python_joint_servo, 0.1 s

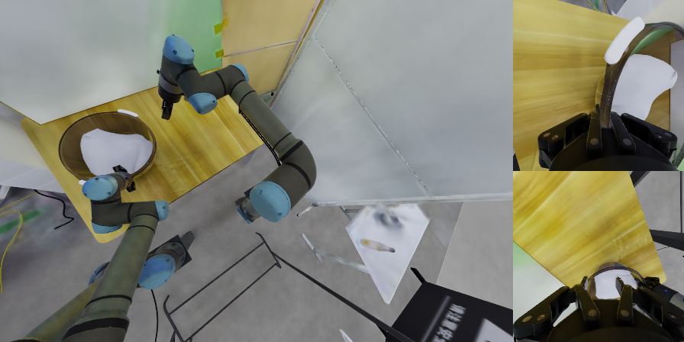R joints 97 -84 86 -105 -74 -51, 563 -30 1071, 18 30 -94, -87 50 0, 61. L joints 61 -97 140 -153 -81 66, 454 259 836, 39 -2 -92, 92 -4 39, 14. Camera 85 22 1710, 7 -38 -92, -53 -80 29
right.servo_j([1.685, -1.464, 1.501, -1.841, -1.296, -0.886])
right.gripper.move(0.061)
left.servo_j([1.072, -1.697, 2.437, -2.677, -1.409, 1.160])
left.gripper.move(0.014)

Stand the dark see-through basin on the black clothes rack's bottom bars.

right.gripper.move(0.062)
left.servo_j([1.072, -1.723, 2.424, -2.637, -1.408, 1.157])
left.gripper.move(0.000)
